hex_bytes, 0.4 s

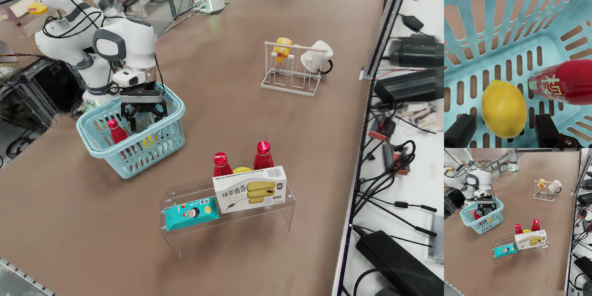R -347 645 673, -19 94 -27, -96 -24 -16, 64. Camera 727, -8 75 65, 99 11 0

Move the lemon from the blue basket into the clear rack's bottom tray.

801800803800800800000
